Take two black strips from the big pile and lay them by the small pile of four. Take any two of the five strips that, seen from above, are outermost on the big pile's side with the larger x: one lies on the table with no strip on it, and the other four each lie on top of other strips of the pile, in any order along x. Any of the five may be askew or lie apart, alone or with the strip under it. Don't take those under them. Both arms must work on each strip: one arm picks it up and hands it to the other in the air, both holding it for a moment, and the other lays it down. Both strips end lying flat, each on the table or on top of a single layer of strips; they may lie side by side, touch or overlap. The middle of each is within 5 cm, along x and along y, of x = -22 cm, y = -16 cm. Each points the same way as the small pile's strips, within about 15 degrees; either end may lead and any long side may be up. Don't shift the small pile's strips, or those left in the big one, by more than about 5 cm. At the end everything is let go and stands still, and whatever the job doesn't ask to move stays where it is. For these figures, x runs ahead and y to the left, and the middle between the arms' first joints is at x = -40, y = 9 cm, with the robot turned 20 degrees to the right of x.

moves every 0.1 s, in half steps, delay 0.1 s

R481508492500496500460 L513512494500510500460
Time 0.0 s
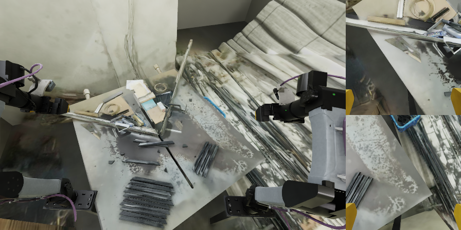C552 R600627347501588547600501497093 L378626357501587549600502495093

R462516484502494500460 L529522491500518498460
R441526472502490500475 L545536485502530498466
R428518466508488499495 L560530481508540497486
R443506472512492499500 L559514485514540496492
R445508474514494498500 L561512487516542496500
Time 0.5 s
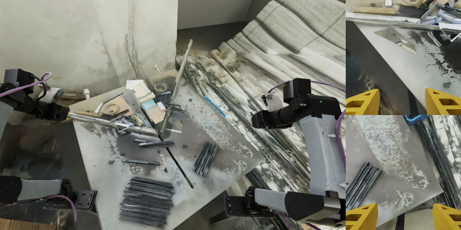C552 R588633342494589544600503507050 L384635353508590543598500482041

R445516476512496499500 L563518491516544496500
R449516480510496499500 L559520491513542494500
R447514480510496499500 L561518491513542494500
R445514480512498499500 L563518491515544494500
R450516482512498499500 L561516489513540494500
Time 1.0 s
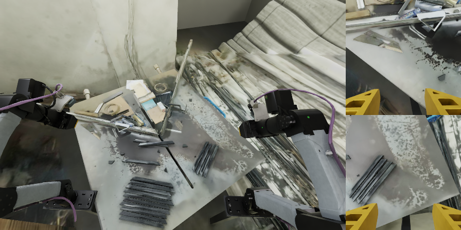C552 R575639336490589545599502517050 L394643350519589541592499460040

R449516480512500501500 L561520487513542492500
R449514480512500501500 L563520487513544492500
R454512483512500501500 L559520487513540492500
R452514483512500501500 L563520487513542492500
R448516484512502503500 L565520487513544490500
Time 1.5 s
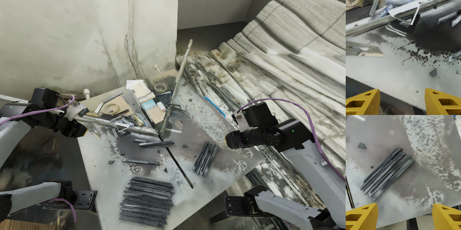C552 R563645330487588545597502525050 L403650346529589536581498441040

R452514485512502503500 L561516487513540490500
R450514485512502503500 L563520485513542490500
R446514486515502504500 L565522485513544490500
R450512487515502504500 L559518485513540488500
R448516488513502505500 L561518485511542489500
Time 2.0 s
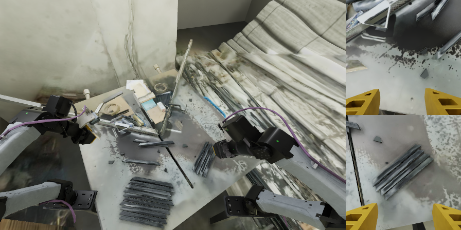C552 R549650323482587545594501535050 L413658342538588528564497424040

R444518488513502505500 L565520485511544489500
R447518490510502503500 L563520485511540489500
R442524488510500501500 L564526483509542489500
R438524489510500503500 L565530485507542489500
R445522490510500503500 L561528485505540489500
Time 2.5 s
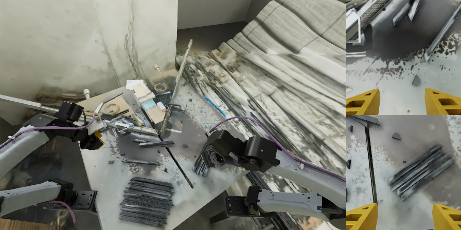C552 R538655318478586546591501541050 L422664339546586521546498411040

R441522491510500503500 L563532485505540489500
R436522489511498505500 L564534483505542489500
R440520489510498503500 L560528483505540489500
R438524487510496503500 L562530481505542489500
R436524487511496505500 L562530481505542487500
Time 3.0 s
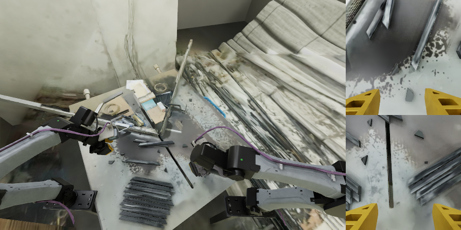C552 R525661313475586545588501547050 L432672336550586511525498403040

R440522489511496505500 L560530479503540488500
R447520490510498503500 L554528480503536490500
R453514493510498503500 L548520482503532490500
R459512495510498503500 L544516483503530490500
R464506498509500505500 L538514484501526490500
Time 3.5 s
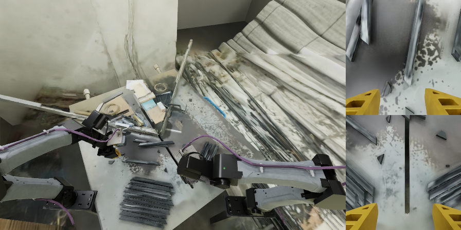C552 R515667308472585545585500553050 L440678333552585502506499400040

R476498503509502505500 L528508485499520490500
R480498504508502503500 L524508485499518490500
R480496504508502503500 L522508483499516490500
R478500502508502501500 L524510481497516492500
R478498502508502503500 L524510481497516492500
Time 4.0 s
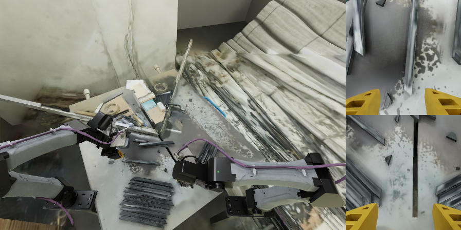C552 R512668307471585545584500554050 L443680332554584499499500400040

R478494502508502503500 L522508483497516492500
R480490504509502505500 L520506484497514492500
R480492504508500503500 L520506484497514492500
R483490506508502503500 L516504484497512492500
R485488508508502503500 L514502484495510492500
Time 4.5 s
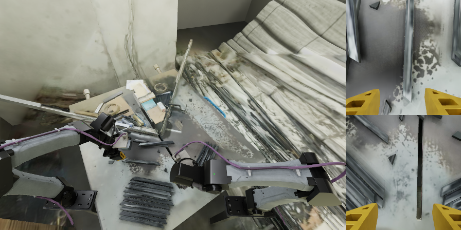C552 R510670306470584545584500555050 L445682332554584497494500400040

R489486507508502503500 L512500485495510494500
R489484507509502505500 L510500485495508494500
R489484507508502503500 L510500485495508494500
R491484507508502503500 L510498485495508494500
R491484509508504503500 L510498485495508494500
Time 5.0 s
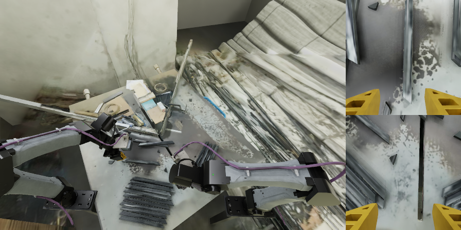C552 R509670306470584545584500555050 L445682332554584497494500400040

R491484509508504503500 L510498485495508494500
R491484509508504503500 L510498485495508494500
R491484507508502503500 L510498485495508494500
R491484507508502503500 L509498487495506494500
R493486507506502503500 L505500491498504496500
R493488507504502504500 L502500496
R493488507504502504500
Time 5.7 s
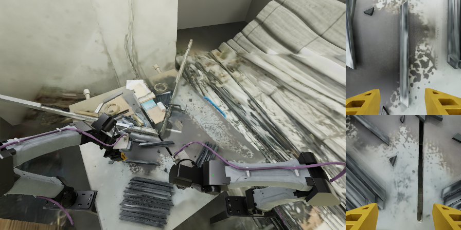C552 R509670306470584546584500555050 L446681330556583494491499400040

R493488507504502504500
R493488507504502504500
R493488507504502504500
R493488507504502504500
R493490507
R494492505
R498496502
hold
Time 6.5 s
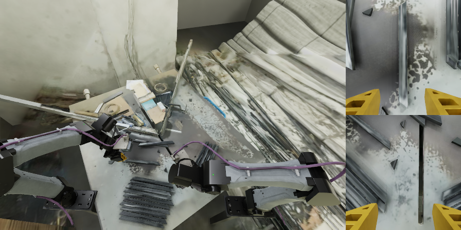C552 R508668307469582547584500554050 L446682330556583494491499400040

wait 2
L500522500500500500494
L500546500500500500494
L500566500
L505568506
L509552511506500495500
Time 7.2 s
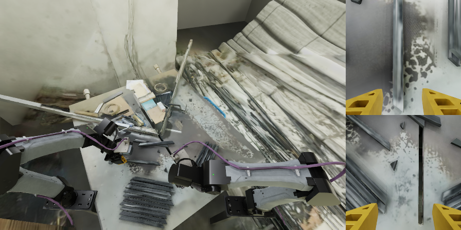C552 R508668307469582548584500554050 L445691328554584491491495401035

L512538515507500493500
L512530515507500493500
L510524515506500495500
L507520511
L507516509
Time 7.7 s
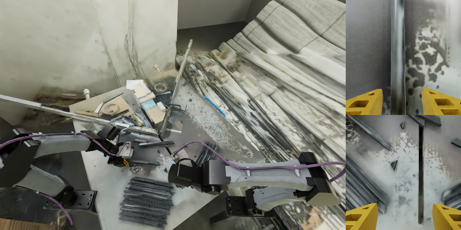C552 R508668307469582548584500554050 L446699329555583492490497401035

L505516508
L503516506
L502516504
L502514504
L502510504
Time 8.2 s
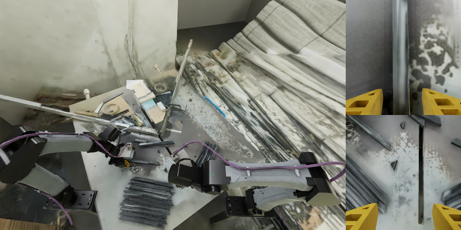C552 R508668307469582548584500554050 L446702329556583493490498401035

L502508504
L500508502
L498506500
L496506498
L496508498
